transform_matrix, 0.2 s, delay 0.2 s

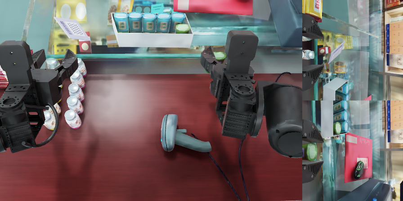R 533 -187 219, 81 -3 -59, -4 -100 0, 39. L 518 209 230, 82 0 -57, 0 -100 0, 56. Camera 149 2 868, 37 -3 -93, -1 -100 2
right matrix: 0.585 -0.039 0.810 0.533 -0.019 -0.999 -0.035 -0.187 0.811 0.005 -0.585 0.219; gripper: 0.039
left matrix: 0.571 0.003 0.821 0.518 0.003 -1.000 0.001 0.209 0.821 0.002 -0.571 0.230; gripper: 0.056

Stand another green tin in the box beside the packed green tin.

right matrix: 0.570 -0.032 0.821 0.570 -0.022 -0.999 -0.023 -0.139 0.821 -0.005 -0.571 0.254; gripper: 0.029
left matrix: 0.570 0.003 0.821 0.518 0.003 -1.000 0.001 0.209 0.821 0.002 -0.570 0.230
